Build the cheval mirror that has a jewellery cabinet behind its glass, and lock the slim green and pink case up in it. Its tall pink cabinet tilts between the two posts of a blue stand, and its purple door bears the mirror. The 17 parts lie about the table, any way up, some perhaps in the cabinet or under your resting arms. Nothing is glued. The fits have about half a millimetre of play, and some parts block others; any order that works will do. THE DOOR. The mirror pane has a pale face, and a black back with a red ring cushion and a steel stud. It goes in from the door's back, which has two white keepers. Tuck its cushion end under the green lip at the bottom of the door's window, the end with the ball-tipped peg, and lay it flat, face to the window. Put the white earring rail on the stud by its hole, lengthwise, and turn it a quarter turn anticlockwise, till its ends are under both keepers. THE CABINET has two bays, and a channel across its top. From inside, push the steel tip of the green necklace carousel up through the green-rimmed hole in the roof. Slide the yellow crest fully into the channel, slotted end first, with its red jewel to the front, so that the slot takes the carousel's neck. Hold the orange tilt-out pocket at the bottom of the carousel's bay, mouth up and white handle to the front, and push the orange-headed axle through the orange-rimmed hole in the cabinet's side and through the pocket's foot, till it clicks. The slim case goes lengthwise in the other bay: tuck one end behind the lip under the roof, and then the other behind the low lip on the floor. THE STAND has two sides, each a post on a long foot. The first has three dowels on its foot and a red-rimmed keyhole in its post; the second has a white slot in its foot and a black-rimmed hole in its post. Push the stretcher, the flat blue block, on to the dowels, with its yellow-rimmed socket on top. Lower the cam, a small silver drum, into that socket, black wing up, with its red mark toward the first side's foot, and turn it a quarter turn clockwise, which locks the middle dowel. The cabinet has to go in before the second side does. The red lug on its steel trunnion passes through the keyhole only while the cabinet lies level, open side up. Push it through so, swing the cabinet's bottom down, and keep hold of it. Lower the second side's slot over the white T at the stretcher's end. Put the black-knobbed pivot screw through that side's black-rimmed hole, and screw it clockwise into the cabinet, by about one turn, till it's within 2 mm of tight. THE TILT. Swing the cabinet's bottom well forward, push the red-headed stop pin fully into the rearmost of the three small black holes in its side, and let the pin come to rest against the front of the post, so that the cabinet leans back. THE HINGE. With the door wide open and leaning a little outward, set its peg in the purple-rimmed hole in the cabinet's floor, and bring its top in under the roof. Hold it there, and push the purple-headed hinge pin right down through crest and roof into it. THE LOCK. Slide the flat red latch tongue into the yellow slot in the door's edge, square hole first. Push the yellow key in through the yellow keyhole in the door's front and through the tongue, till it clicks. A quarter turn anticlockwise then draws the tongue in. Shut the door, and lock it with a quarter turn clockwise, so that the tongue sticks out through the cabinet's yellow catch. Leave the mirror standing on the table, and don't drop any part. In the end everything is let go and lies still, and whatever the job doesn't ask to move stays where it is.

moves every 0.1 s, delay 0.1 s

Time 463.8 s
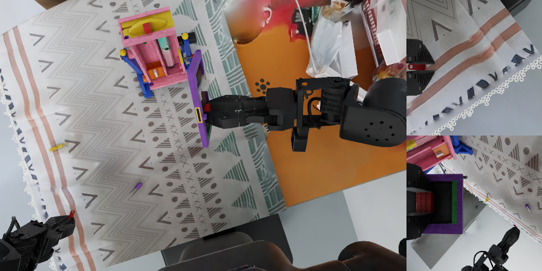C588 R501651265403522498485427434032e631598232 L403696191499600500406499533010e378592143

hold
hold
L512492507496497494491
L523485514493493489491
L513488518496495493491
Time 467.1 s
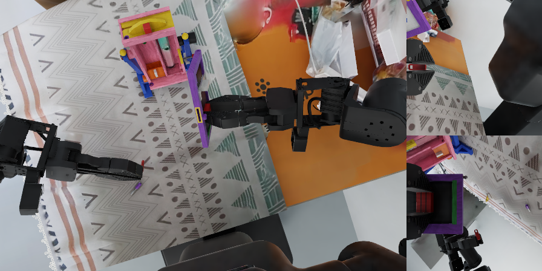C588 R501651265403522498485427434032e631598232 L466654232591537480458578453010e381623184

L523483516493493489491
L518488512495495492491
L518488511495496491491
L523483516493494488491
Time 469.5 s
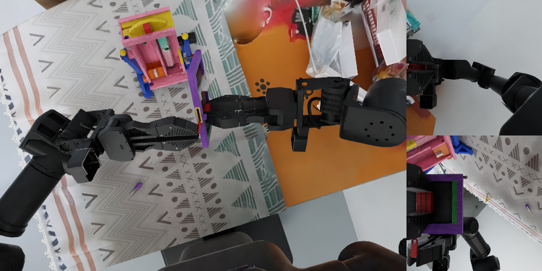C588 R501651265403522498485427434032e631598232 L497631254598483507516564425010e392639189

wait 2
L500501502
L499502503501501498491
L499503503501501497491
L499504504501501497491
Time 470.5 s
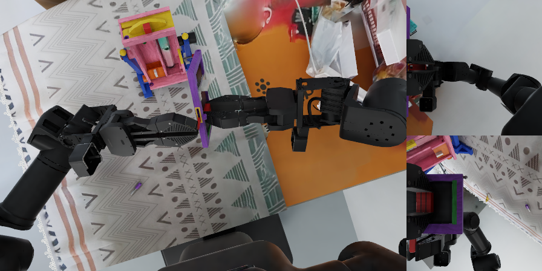C588 R501651265403522498485427434032e631598232 L497633256598479505518564426010e395642192

hold
L500502501
L501503503
L501504504
L501505504
L500504503
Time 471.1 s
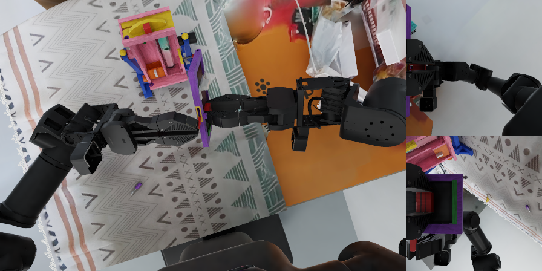C588 R501652266403523498484427434032e631598232 L497633257598478505518565426010e396643192

R499499498 L500503502
R499499497 L500503502
R499499498 L500503502
R499499498 L500503502
R499499498 L500503501
R499499498 L500503501
R499499498 L500503501
R499499498 L500503501
R499499498 L500503501
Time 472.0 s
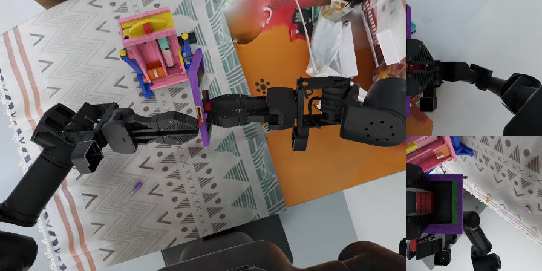C588 R501651265402522497485426434032e631598232 L497634257598479505518564425010e396643192

R500502502
R501502502
R501502502
R501502502
R501502502
R501502502
R501502502 L501500500500500501491
R501502502 L501502500499499502491
R501501502 L502503500
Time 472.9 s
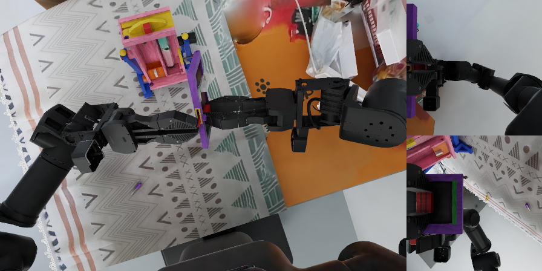C588 R501651265403522497485426434032e631598232 L497635257598480506517564425010e396643192

L502504499
L501503500
hold
hold
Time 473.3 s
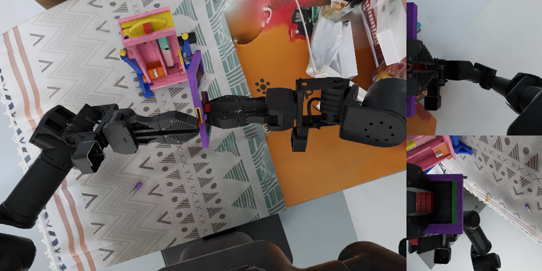C588 R501652265403522498485427434032e631598232 L497635257598481506517564425010e396643192

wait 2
L501503501
L501504503
L501503503
L500502501
hold
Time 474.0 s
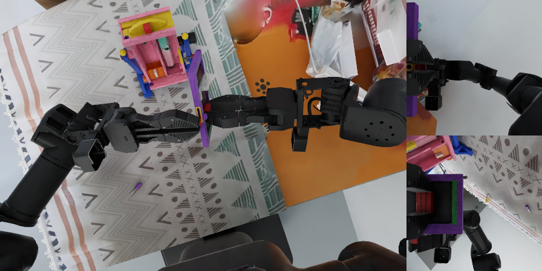C588 R501652265403523498484427434032e631598232 L497636258598481506517564425010e396643192

hold
L500501500
L500500500
L500500500500500500514
L500500500500500500510
L500501500500500500507
L500500500
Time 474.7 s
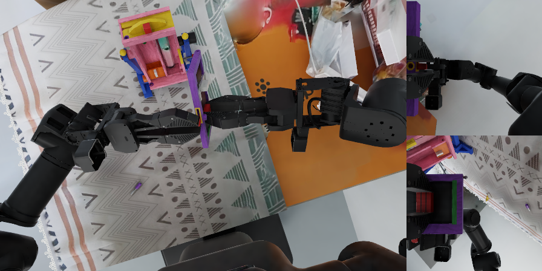C588 R501651265402522497485427434032e631598232 L497636258598481506517564425018e396643192

hold
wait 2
L491501500
L483502499
L486504501
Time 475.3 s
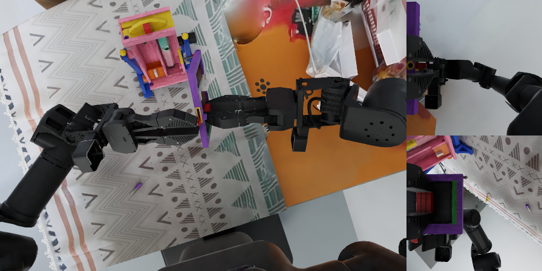C588 R501651265403522498485427434032e631598232 L494637257598480506517564425018e396643192

L488503501
L487502500
L487503500
L490502500
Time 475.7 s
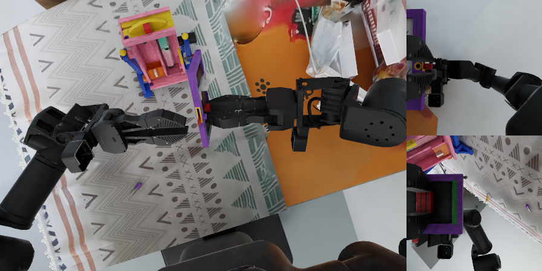C588 R501651265403522498485427434032e631598232 L490638257598481506517564425018e395642191

L491502500
L492502500
L493502500
L493502500
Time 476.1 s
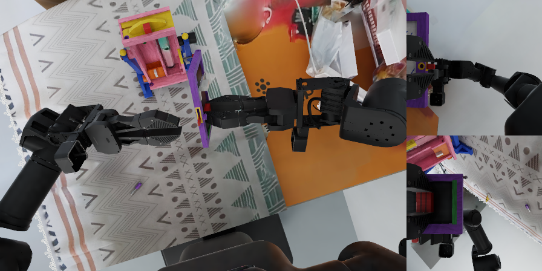C588 R501651265403522498485427434032e631598232 L487638257598481506517564425018e394642190

L493502501
L495501501
L498500500
hold
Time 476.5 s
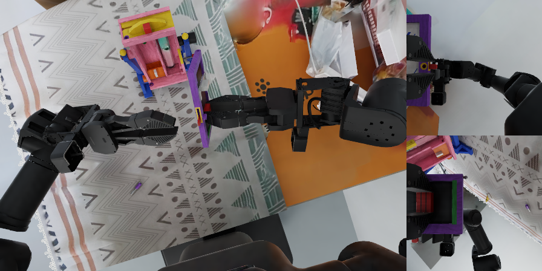C588 R501651265403522498485427434032e631598232 L485639257598481506517564425018e393641189

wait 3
L486507498497498503500
L473514496493496505500
L467518495491495507500
L481512496495497504500
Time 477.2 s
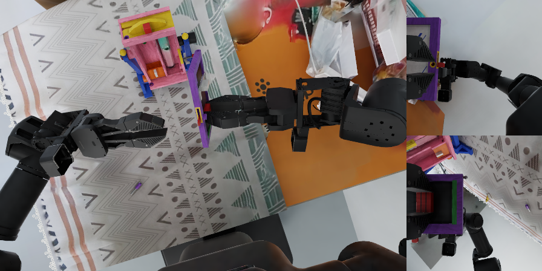C588 R501651265403522498485427434032e631598232 L476643256598487512517559421018e389637184

L481510496495497504500
L474514495493496505500
L467517494492495507500
L480511495495497504500
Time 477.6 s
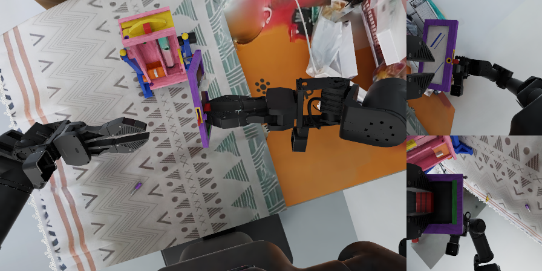C588 R501651265403522498485427434032e631598232 L466648254598496518518553417018e384632177

L480511496495497504500e495494486
L474515495493496505500
L467516496492495506500
L479510497495497504500
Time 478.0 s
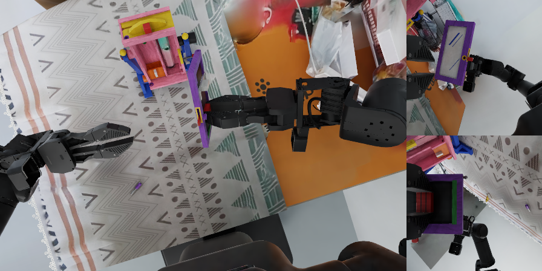C588 R501651265403522498485427434032e631598232 L456654252597504523519547413018e381627171

L479511497494497505505
L473515495492496506505
L467517494492495506500
L480512496495497504500
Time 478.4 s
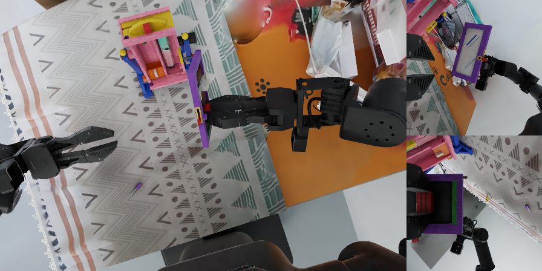C588 R501651265403522498485427434032e631598232 L446659250595514528520540411022e379622166

L479512496495497504500
L473515495493496506500
L466519495491494507500
L479511497494496504500
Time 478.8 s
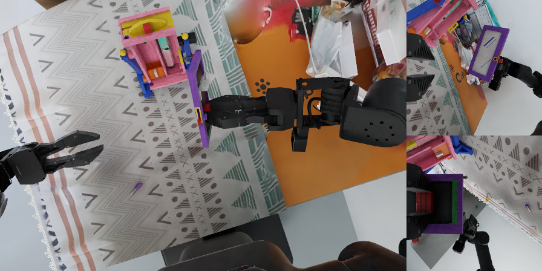C588 R501651265403522498485427434032e631598232 L436665249592524531523533408022e378618163

L479511496495497504500
L473514495493496505500
L466518494492495507500
L479511496495497504500
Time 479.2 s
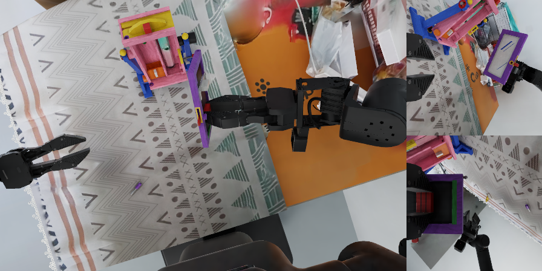C588 R501651265403522498485427434032e631598232 L425670247588533534525526407022e377615160

L478511497494496504500
L472515495492495505500
L466517494492495507500
L479511496495497504500
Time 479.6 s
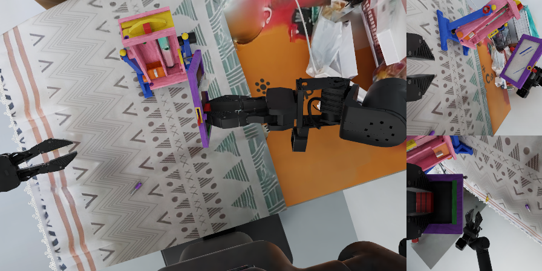C588 R501651265403522498485427434032e631598232 L415676245584543535529519406022e377612158

L478510497495497504505
L472514496493496506505
L466516495492495507500
L478509497495496504500
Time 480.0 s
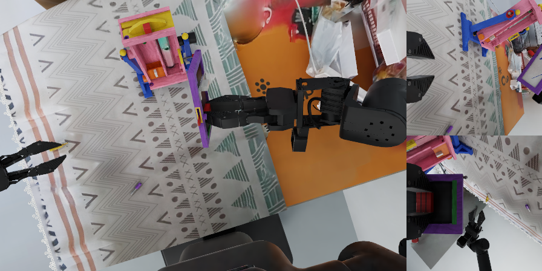C588 R501651265403522498485427434032e631598232 L405682242578552534533512406027e376611158

L478509498496496504500
L471513496494496506500
L468515495493495506500
L478509499495496504500
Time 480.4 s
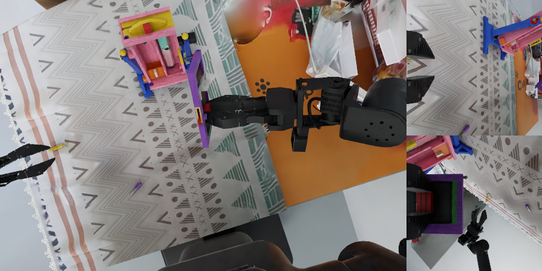C588 R501651265403522498485427434032e631598232 L394687240572560534538507408027e376611158

L483507499496498504500
L483506499497498503500
L483506499497497503500
L486506499497498503500
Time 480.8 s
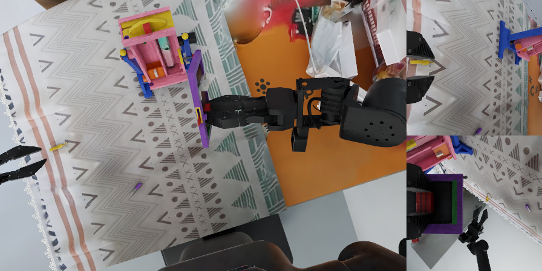C588 R501651265403522498485427434032e631598232 L388690239568565533541503409027e376611158

L489503500498498502500
L491502501498498501500
L493502501
L494502501499499501500
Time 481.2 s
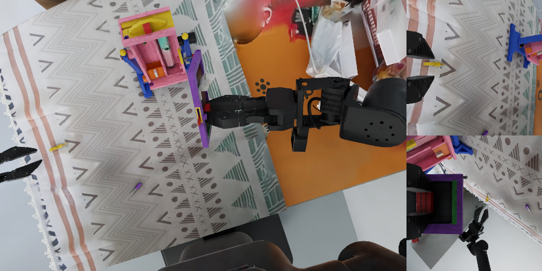C588 R501651265403522498485427434032e631598232 L384692239566568532543501410027e376611159

L493502500499499502500
L493501500
L493500501499499501500
L497500502
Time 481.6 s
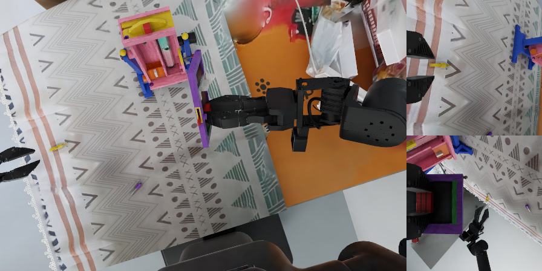C588 R501651265403522498485427434032e631598232 L382693238565570531544500410027e376612159

L499499502
L500499502
L499499501
L499498501
L500498502
L500498502
L499498501
L499499501
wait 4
L509508506
L518517511
